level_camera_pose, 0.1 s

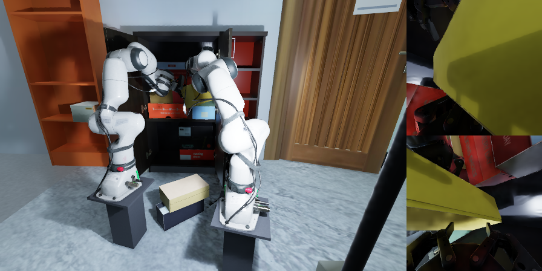R 0 121 1569, -9 71 70, 24 -67 70, 80. L -110 200 1589, 73 51 46, -9 74 -67, 1. Camera 921, 0 33 94, 100 -1 0
R500530642491571570524433570080 L472550647573551546491574433001

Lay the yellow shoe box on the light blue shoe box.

R501532642491572568525435572080 L473548648573550547491575434000
